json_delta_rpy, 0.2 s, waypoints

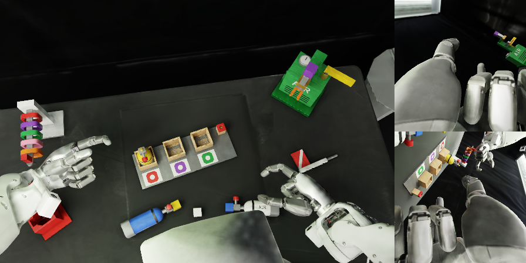R 300 -169 136, 23 89 -40, -86 38 35, 55, tips -59 -62 202, -56 -128 201, -27 -76 100, -7 -79 93, 14 -82 85. L 430 202 256, -12 -87 48, 47 -47 -75, 57, tips -52 63 198, -51 130 199, -26 77 98, -6 78 94, 16 80 88. Camera 170 25 1028, 32 -6 -94, -18 -98 0

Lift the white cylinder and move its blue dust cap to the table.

{"right": {"position": {"x": -13.6, "y": -21.4, "z": -33.3}, "rotation": {"roll": -9.7, "pitch": -4.3, "yaw": 5.0}, "grip": 0.61, "index": {"index_x": 0.1, "index_y": 0.1, "index_z": 0.0}}, "left": {"position": {"x": -0.1, "y": -0.1, "z": -0.5}, "rotation": {"roll": 0.2, "pitch": 0.1, "yaw": 0.2}, "grip": 0.60, "thumb": {"thumb_x": 0.2, "thumb_y": 0.5, "thumb_z": 0.0}, "index": {"index_x": 0.4, "index_y": -1.1, "index_z": -0.1}}}
